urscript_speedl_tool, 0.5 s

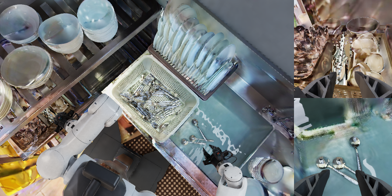R 357 1186 -45, -24 81 54, 92 0 40, 41. L -534 1181 144, -74 55 39, 54 12 84, 27. Camera 1367, 0 98 21, 100 0 0

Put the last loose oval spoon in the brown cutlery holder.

speedl(in_tool([0.000, 0.000, 0.000, 0.00, 0.00, 0.00]), a=5) # right
rq_move(131) # right
speedl(in_tool([-0.035, 0.118, -0.145, 0.02, -0.08, 0.00]), a=5) # left
rq_move(131) # left
